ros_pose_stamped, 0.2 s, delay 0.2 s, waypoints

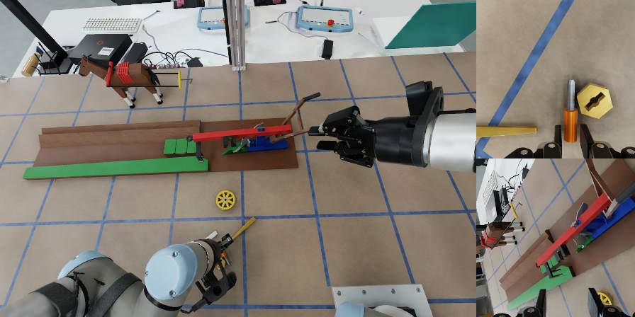R 428 -171 321, 44 62 -65, -35 -55 -76, 43. L 217 76 21, 9 -14 -99, -54 83 -16, 22. Camera 219 -14 696, 41 3 -91, -2 -100 -5
right_pose: {position: {x: 0.4281, y: -0.1711, z: 0.3206}, orientation: {x: -0.870, y: 0.262, z: -0.131, w: 0.396}}
right_gripper: {position: 0.0433}
left_pose: {position: {x: 0.2171, y: 0.0762, z: 0.0208}, orientation: {x: -0.285, y: 0.955, z: -0.078, w: 0.023}}
left_gripper: {position: 0.0218}

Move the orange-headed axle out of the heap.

right_pose: {position: {x: 0.4281, y: -0.1711, z: 0.3205}, orientation: {x: -0.870, y: 0.260, z: -0.132, w: 0.397}}
right_gripper: {position: 0.0432}
left_pose: {position: {x: 0.2163, y: 0.0752, z: 0.0169}, orientation: {x: -0.284, y: 0.955, z: -0.077, w: 0.021}}
left_gripper: {position: 0.0220}
